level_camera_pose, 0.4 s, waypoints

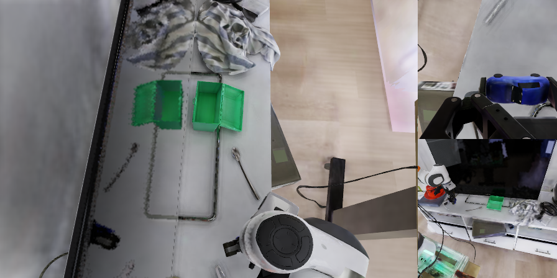R 104 742 17, 0 100 2, -96 1 -27, 69. Camera 828, 1 94 35, 100 -1 0
R526685254500600502404501473069

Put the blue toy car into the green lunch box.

R518683289494600504425498434029
